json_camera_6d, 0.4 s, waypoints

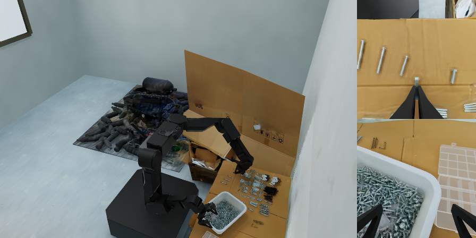R 214 621 1659, 71 69 10, -41 53 -74, 99. L 442 411 2077, -43 62 65, 42 -50 76, 4. Camera 1546, 0 -83 -56
{"right": {"position": [0.214, 0.621, 1.659], "rotation": [0.570, -0.485, -0.663, -0.411, 0.531, -0.741], "gripper": 0.099}, "left": {"position": [0.442, 0.411, 2.077], "rotation": [-0.799, -0.599, 0.044, 0.418, -0.502, 0.757], "gripper": 0.004}}

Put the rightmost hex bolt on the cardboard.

{"right": {"position": [0.214, 0.621, 1.659], "rotation": [0.570, -0.485, -0.663, -0.411, 0.531, -0.741], "gripper": 0.099}, "left": {"position": [0.430, 0.418, 2.113], "rotation": [-0.738, -0.659, 0.142, 0.551, -0.468, 0.691], "gripper": 0.000}}
